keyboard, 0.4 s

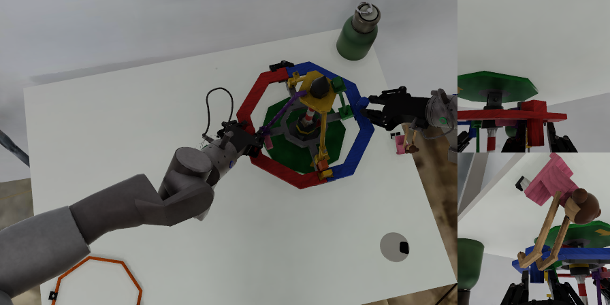R 288 870 384, -59 71 39, -55 0 -84, 27. L 43 871 333, 39 70 59, -84 0 54, 28. Camera 960, 0 95 31, 100 0 0

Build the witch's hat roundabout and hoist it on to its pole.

R> d10 r12 s7 z5 L> a6 r12 s10 z4
